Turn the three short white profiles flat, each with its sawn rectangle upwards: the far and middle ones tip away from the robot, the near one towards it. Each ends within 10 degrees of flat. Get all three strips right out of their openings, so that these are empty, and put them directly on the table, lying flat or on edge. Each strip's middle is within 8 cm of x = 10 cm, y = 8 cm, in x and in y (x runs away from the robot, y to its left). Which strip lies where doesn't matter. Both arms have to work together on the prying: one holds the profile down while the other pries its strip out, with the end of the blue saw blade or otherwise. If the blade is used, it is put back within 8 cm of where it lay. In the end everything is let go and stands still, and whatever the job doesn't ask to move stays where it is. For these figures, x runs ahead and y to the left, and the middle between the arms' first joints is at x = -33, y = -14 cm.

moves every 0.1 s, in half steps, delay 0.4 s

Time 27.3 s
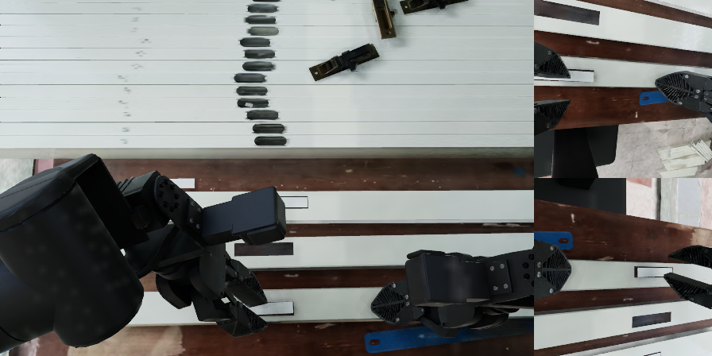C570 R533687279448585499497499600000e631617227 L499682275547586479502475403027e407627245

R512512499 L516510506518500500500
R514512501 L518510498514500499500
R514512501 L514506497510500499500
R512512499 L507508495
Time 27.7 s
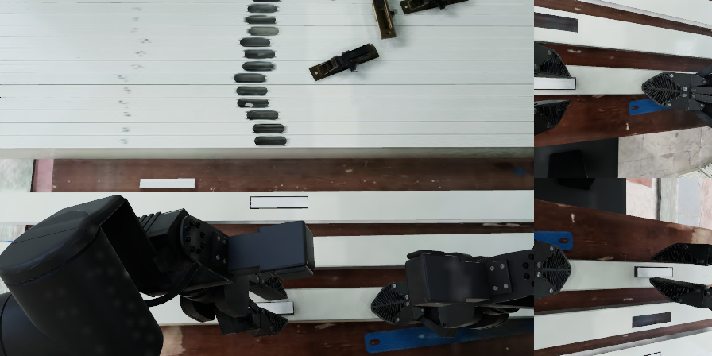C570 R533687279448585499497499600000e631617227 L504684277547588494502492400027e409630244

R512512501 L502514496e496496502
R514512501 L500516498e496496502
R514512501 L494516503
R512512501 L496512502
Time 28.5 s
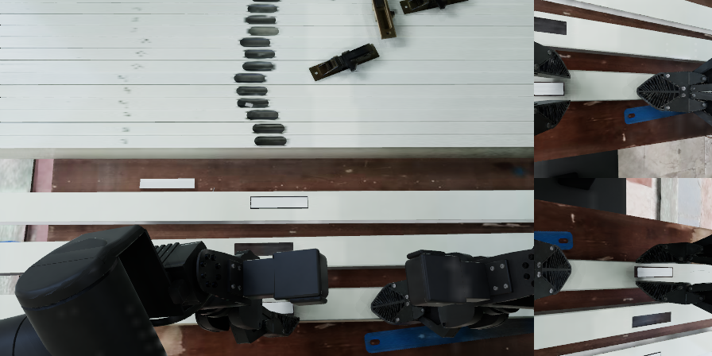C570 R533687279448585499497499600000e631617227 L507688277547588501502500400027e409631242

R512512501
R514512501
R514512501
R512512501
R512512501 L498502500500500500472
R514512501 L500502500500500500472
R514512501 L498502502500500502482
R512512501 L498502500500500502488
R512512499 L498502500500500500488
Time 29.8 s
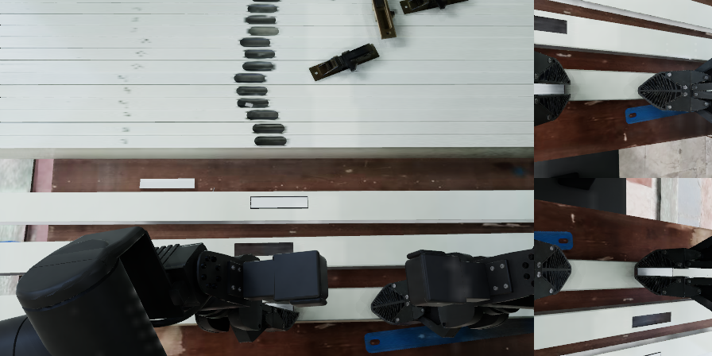C570 R533687279448585499497499600000e631617227 L507688277547588501501500400013e409631242

R514512501 L502472500
R512512501 L496460500
R512512501 L494448501
R514512501 L497464506
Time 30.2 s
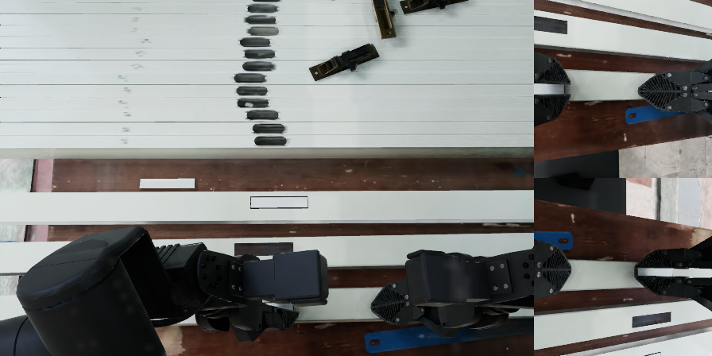C570 R533687279448585499496499600000e631617227 L507687277547588501502500400013e409630243

R514512501 L503484506
R512512501 L504494500
R512512501 L504494500
R514512501 L504494500
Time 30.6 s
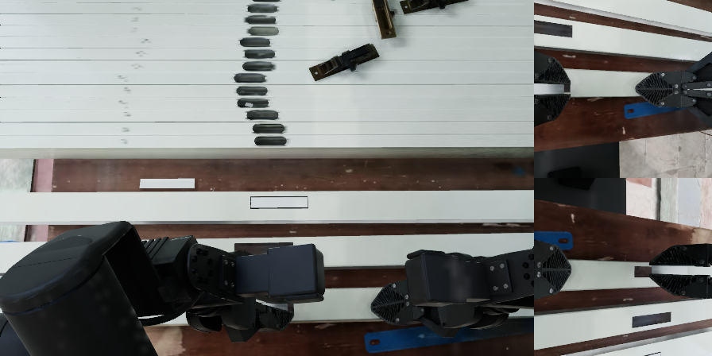C570 R533687279448585499497499600000e631617227 L505680277547589501502500400013e409629244

R514512501 L504496500
R512512501 L502496500
R512512501
R514512501
R514512501
R512512501
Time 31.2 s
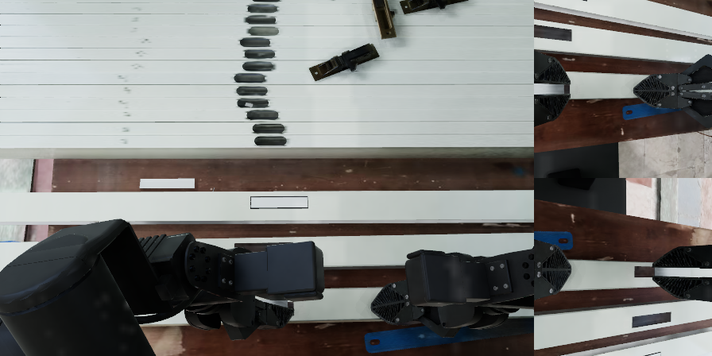C570 R533687279448585499497499600000e631617227 L506680277547588501502500400013e408628244

R508504501498500498500 L477494514499500494490
R504496500 L451486529499500490490
R498488502500500500500 L434490540501496490490
R498484518 L440494540501498490490
R503482534 L437498544499498490490
R508484545 L439498546499498490490
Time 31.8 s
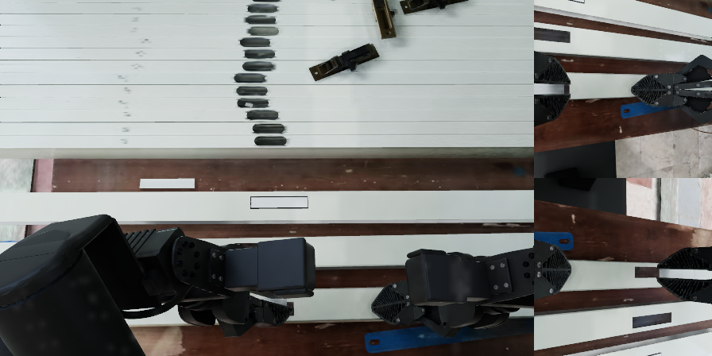C570 R534687279448586498497500600000e631617228 L502677279551586500500500400013e403626241

R508488547502502498500 L439502548499498490490
R507492549 L441504549499498488490
R508494547 L439506548499496488490
R507496549 L441516547499496490490
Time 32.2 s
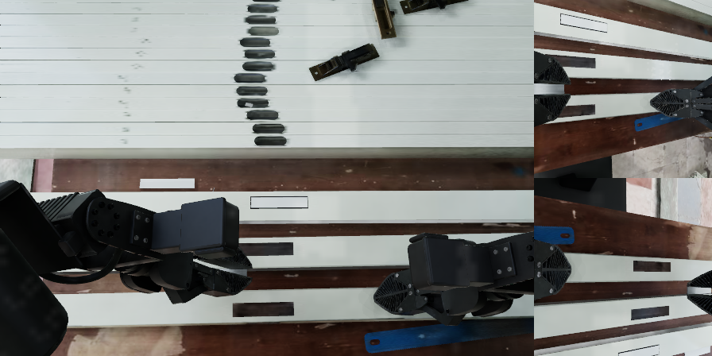C570 R534684284448585497496501600000e630617230 L490675288558581500500500400013e394618232

R507498551 L443528547499498490490
R507500549502502498500 L452530540499498490490
R507500549 L474534522499498494490
R508500547 L493536505
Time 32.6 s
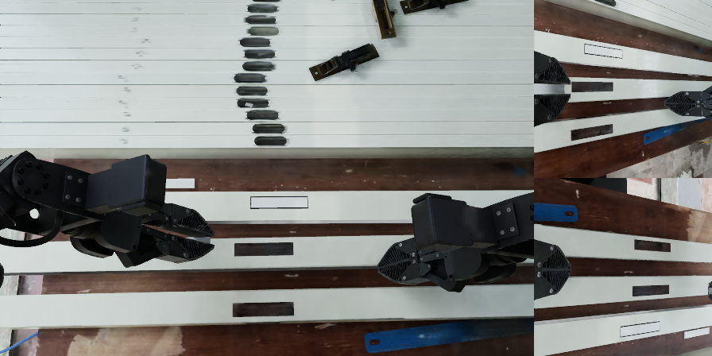C570 R536683293449586498497500600000e628618235 L479675297566575500500500400013e390614228

R508500545500502500500 L500534498
R505502529 L500522496
R504504522 L500514498
R504506520 L500512500
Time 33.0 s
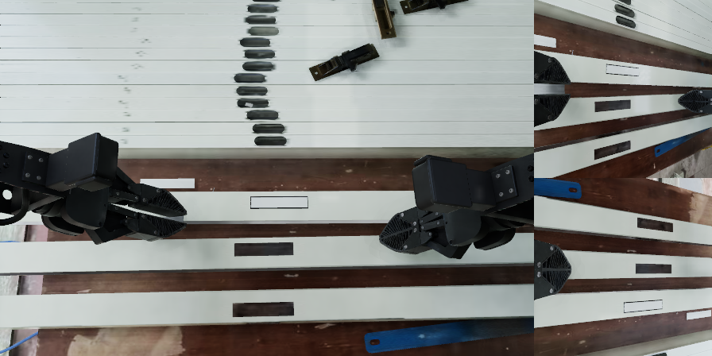C570 R537682302449586499497500600000e625620239 L473681303569572501500500400013e391615227

R504506520 L502514498
R504506518 L502512498
R504506516 L502510498
R504504516500502498500 L500510500
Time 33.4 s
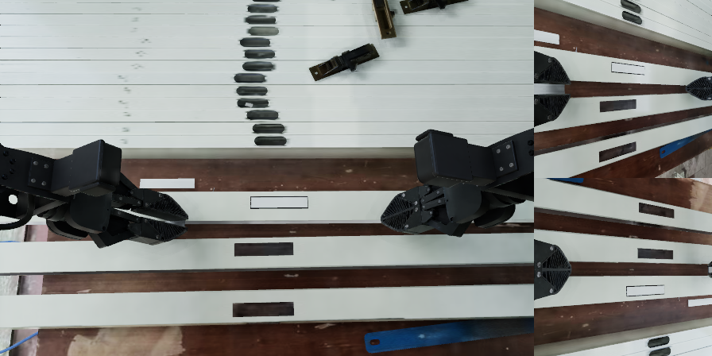C570 R538683307449586499498500600000e624620242 L473684303570572500500500400013e391617228

R504504516 L500510498
R503504514 L500510498
R503504508 L500508498
L502506498
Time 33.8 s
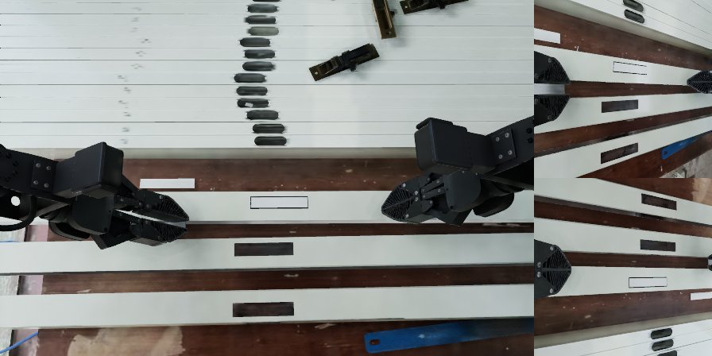C570 R538684310449586499498500600000e622621243 L473685303570572500500500400013e392618228

L502504500
L502504500
hold
hold
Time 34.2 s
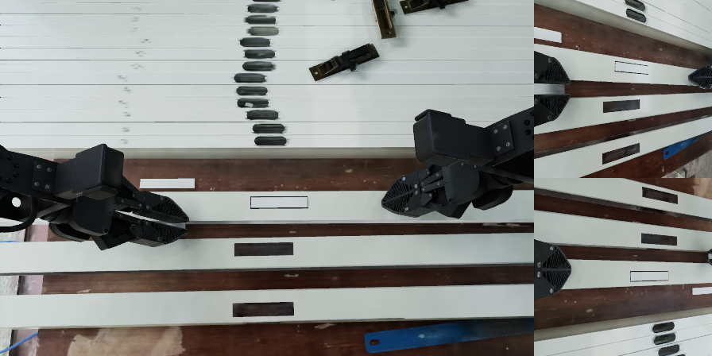C570 R538684312449586499499500600000e622621244 L473686302570572500500500400013e392618228

hold
L500500500500500500515
L500500500500500500515
L500500500500500500513
L500500500500500500506
hold
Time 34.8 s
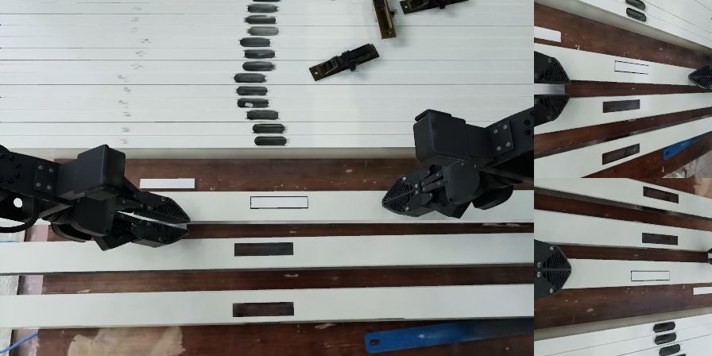C570 R538684312449586499499500600000e622621244 L473687302570572500500500400014e392618228

hold
hold
hold
L500486500
